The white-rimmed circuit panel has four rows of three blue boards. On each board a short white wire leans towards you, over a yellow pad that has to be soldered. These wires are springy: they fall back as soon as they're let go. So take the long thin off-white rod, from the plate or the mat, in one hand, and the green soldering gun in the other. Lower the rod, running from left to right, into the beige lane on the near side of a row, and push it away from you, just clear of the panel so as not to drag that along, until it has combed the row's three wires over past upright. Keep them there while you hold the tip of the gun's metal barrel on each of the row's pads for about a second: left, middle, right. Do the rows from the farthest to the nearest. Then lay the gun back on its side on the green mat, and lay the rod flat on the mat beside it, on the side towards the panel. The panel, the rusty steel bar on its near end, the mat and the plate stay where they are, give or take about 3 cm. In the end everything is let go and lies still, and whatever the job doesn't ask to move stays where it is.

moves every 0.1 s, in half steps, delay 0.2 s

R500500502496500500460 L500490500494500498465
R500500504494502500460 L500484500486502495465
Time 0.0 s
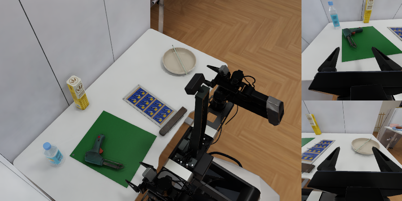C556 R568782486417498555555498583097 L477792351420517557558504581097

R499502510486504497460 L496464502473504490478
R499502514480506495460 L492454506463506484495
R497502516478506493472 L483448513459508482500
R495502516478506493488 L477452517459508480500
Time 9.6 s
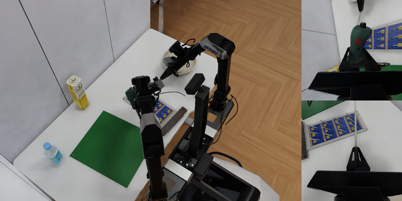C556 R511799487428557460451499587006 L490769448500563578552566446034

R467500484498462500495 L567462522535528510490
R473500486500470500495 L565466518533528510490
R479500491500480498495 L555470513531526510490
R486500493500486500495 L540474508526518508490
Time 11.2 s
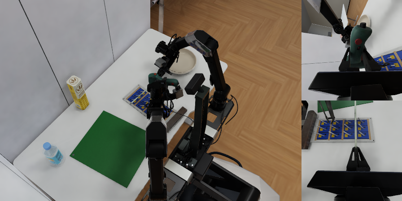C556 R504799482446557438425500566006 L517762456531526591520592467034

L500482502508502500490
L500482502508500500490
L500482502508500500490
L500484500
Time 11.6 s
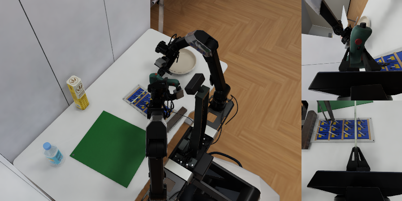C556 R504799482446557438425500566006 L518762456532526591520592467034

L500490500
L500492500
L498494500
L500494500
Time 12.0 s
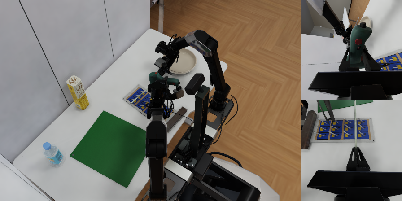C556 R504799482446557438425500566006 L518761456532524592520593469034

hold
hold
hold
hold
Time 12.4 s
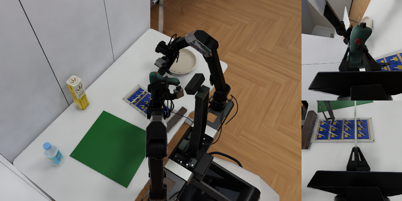C556 R504799482446557438425500566006 L518760456532523592520593470034

R502508500 L496494498500500502490
R502518500498498498495 L492490498502500504490
R502538500 L470488504
R502556500 L449492511
R502554502 L427498520
R498544504 L420506523
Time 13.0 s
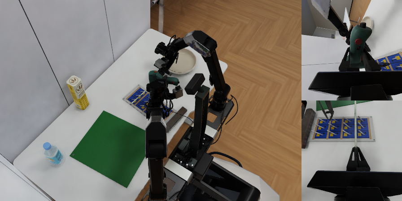C556 R504801483446556438425500566006 L517759456533522592518594471034

R487526513 L418512525
R479516519 L418514525
R472506526 L420518523
R468500530 L422520523
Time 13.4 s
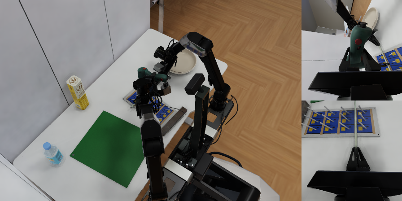C556 R502810483447557437424502565006 L502757460532521592517594472034

R468500530 L437532520
R470502528 L449540517
R483502517 L471534510
R493502510 L490536507
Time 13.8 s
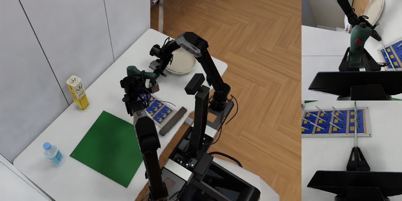C556 R497811488447557437424502565006 L490758463531521593517595472034

L500536504
L504540502
L504540500
L504532500
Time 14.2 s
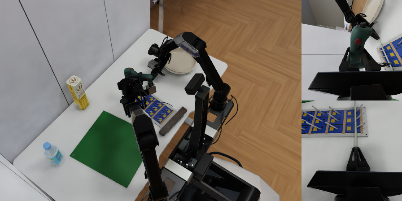C556 R495811489447556437424502565006 L487762464531521593517595473034

L506526502
L506522502
L506524502
L506526500
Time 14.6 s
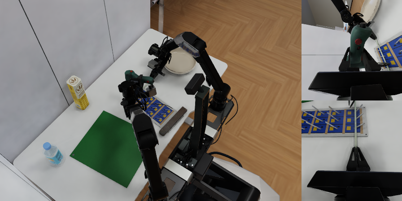C556 R495811490447556437424502565006 L487767464531522593518594472034

L506526500
L504520502
L502512502
L502508502
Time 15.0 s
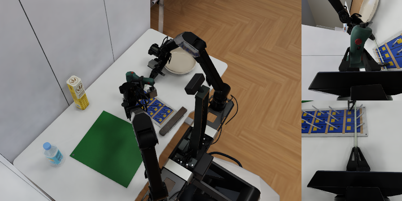C556 R495811490447556437424502565006 L488770464532522592517594472034

L502508502
L502508502
L500506500
L500506500
L500506500
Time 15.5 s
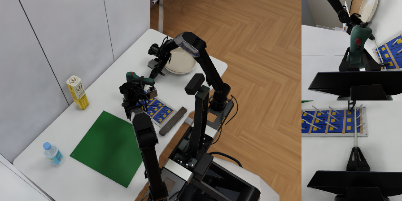C556 R495811490447556437424502565006 L488770464532522592517594472034

L500506500
L500506500
L500504500
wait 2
L504492502
L506480506
L513476517
L521472523
L523480525
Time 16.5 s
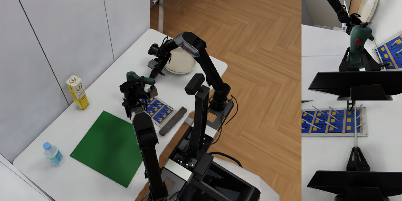C556 R495811490447556437424502565006 L489770465531524592518593469034

L521490521
L515504519
L513510515
L507510510
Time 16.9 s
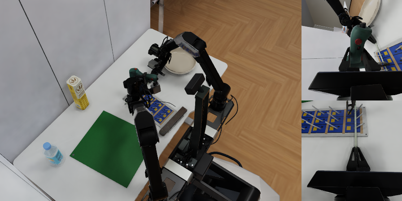C556 R495811490447556437424502565006 L493769469532524592518594470034

L506510506
L502506504
L502504502
hold
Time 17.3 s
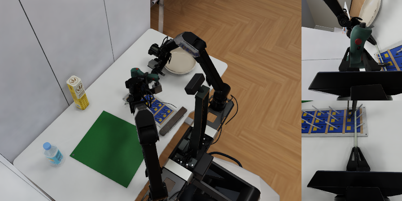C556 R495811490447556437424502565006 L494770471532522592517594471034

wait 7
L502488502
L506478506
L513474515
L521472523
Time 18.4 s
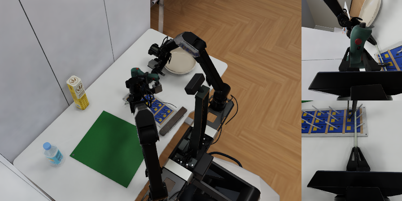C556 R495811490447556437424502565006 L495770471532523592518594471033

L521480525
L519492523
L513508517
L511514515
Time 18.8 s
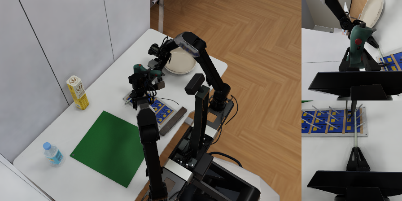C556 R495811490447556437424502565006 L498768475532523592518594470033

L507512510
L504510506
L502508502
L500506500
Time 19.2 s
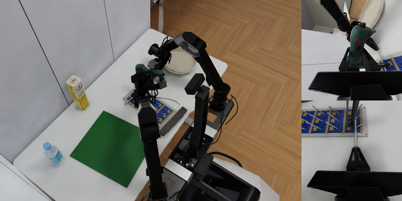C556 R495811490447556437424502565006 L500770478532523592518594470034

hold
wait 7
R502498502502500498495 L500484500
R502496506 L498468500
R506484500 L498442498
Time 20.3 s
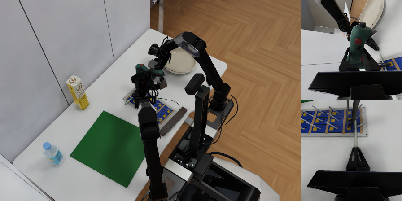C556 R495811490447557437424502565006 L500770478532522592518594471033

R512476493 L498416492
R513478489 L498408492510500501490
R523466479 L497414478512500501490
R538458466 L496432466508500500490
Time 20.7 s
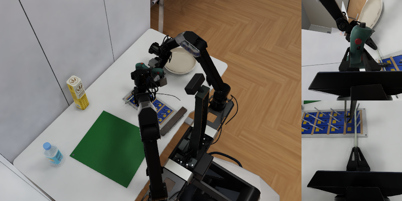C556 R496808490447557437424501565006 L500766477532526591518592467033

R530466472 L496452472506500500490
R534478468 L494456462508500502490
R547492457 L493464449508500502490
R559498445 L492468437506500500490
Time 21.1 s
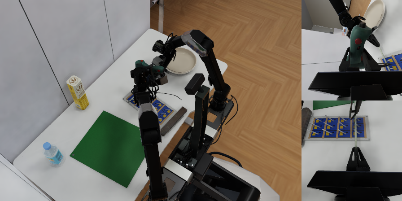C556 R501801486446557438425500566006 L500758473532525591518593468033

R559494445 L492462435510500503490
R553506453 L490466439510500503490
R545516459 L491470441510500503490
R528534474 L493478453510500503490
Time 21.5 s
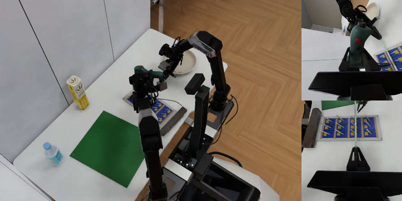C556 R510801478447558438425501566006 L500758464532526591519592467033

R515548485 L496484464508500502490
R500544500 L497488478508500502490
R492536508 L497492486508500502490
R475518523 L496496494508500502490
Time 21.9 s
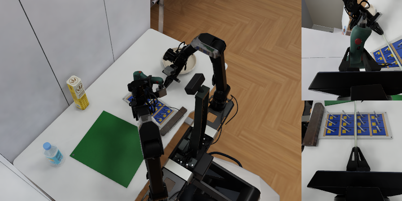C556 R515806473446557438424500566006 L499759455532525591519593468033

R462508532 L496502496506500502490
R458502536 L498516498506500502490
R464502530 L500524500506500502490
R477502521 L500524500
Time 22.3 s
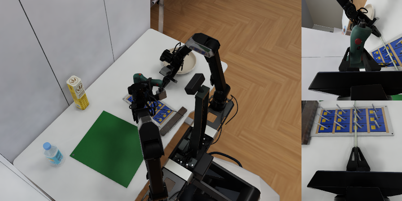C556 R511810477447558437424502565006 L499761454532524592519593469033

R487500509 L502518500
R496500502 L502510502
L504508502
L504506502
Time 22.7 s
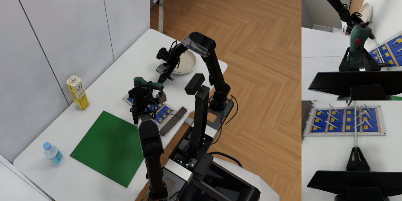C556 R507810480447558438424501565006 L499767454532524592519593469033

L504504502
L504502502
L502498502
L504502502
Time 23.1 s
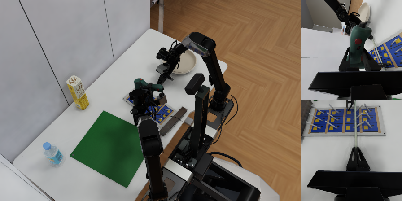C556 R507810480447558438424501565006 L499770454532524592519593470033

L504506502
L502504500
hold
hold
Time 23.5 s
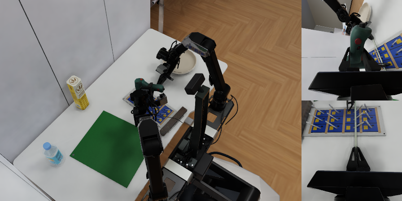C556 R507810480447558437424501565006 L500770454531522592518594471033

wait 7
L502488508
L503476514
L513472523
L522472527
